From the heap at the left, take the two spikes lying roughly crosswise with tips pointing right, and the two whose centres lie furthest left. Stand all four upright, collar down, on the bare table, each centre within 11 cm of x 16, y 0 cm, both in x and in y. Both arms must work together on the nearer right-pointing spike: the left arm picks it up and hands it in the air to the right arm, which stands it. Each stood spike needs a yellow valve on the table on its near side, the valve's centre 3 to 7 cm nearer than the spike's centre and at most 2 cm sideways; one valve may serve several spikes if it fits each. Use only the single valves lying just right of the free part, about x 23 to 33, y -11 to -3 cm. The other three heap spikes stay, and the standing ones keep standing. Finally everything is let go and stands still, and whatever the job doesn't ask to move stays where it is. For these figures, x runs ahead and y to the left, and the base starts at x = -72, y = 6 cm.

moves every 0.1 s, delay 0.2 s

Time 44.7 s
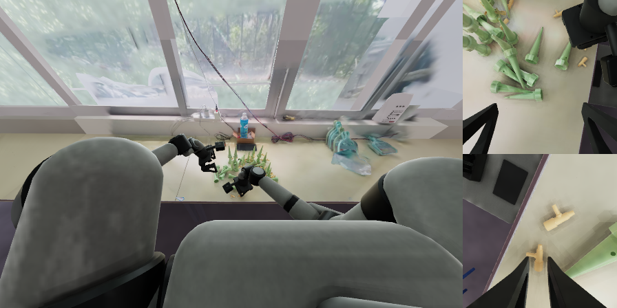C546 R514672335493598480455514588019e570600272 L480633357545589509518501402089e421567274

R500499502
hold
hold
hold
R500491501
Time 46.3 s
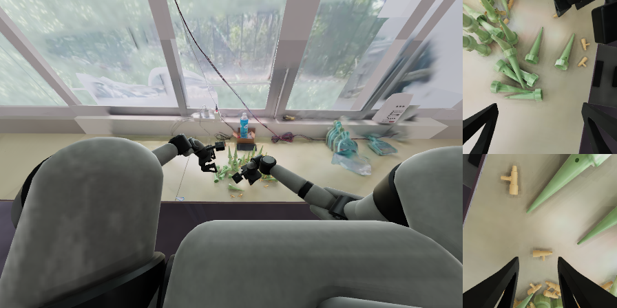C546 R528664351498600497448501585040e581590280 L480633357545589509518501402089e421567274

R504504505
R502504503
R500505503
R498506501
R498506501e497496504
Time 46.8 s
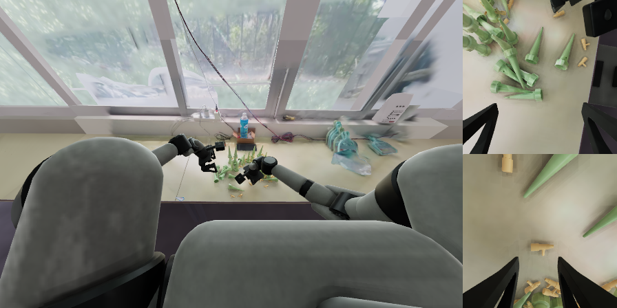C546 R530667353499600500446500584040e581589281 L480633357545589509518501402089e421567274

R498505500e498496504
R498502500
R498499500
R498499499
R498499499
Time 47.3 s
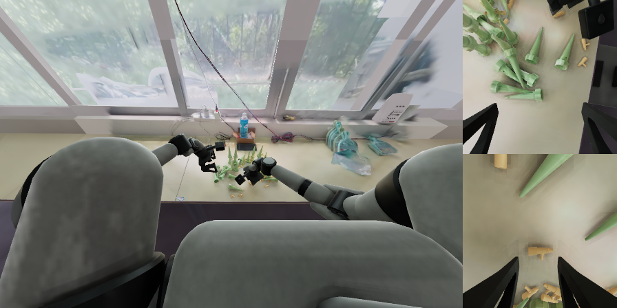C546 R530669354499600500446500584040e580588282 L480633357545589509518501402089e421567274

R498500499
hold
R498499499
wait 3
R498502501500497500500
R497506501500494500500
R498508501500495500500
R500509500
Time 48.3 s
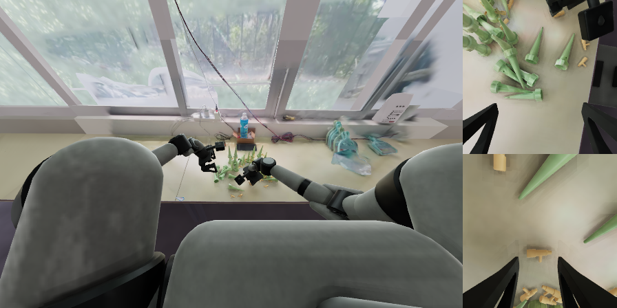C546 R529670354499600500443499582040e579588283 L480633357545589509518501402089e421567274

R501507501
R501506500
R501503500500500499495
R501501500500500499495
R501501500500500500495
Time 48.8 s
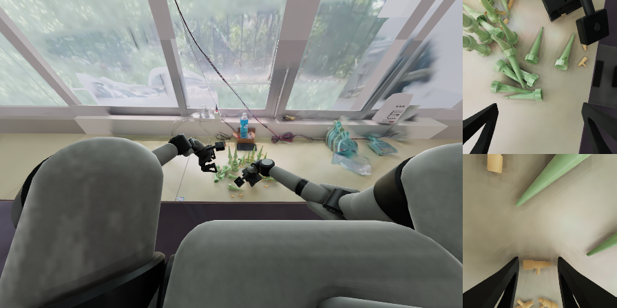C546 R529673354499600500442500581039e578588284 L480633357545589509518501402089e421567274

R501500500500500500492
R501500500500500500495
R501500500500500500492
R501501500500500500492
R501500500500500500492
